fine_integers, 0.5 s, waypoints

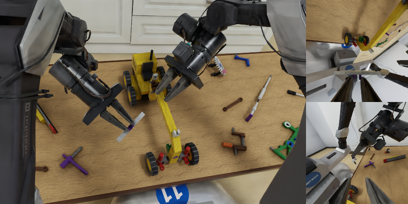R 302 29 516, -48 73 -49, 88 42 -24, 29. L 235 130 505, -56 -67 -48, 49 -74 45, 15. Camera -39 181 992, 54 -20 -81, -19 -97 12
30232,2911,51608,-12472,-17041,-4269,2947,23483,12979,50462,22219,3655,-10080,1522

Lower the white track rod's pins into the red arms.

28026,5825,51910,-7885,-20036,-7396,2943,23397,12926,50476,22176,3674,-10117,0
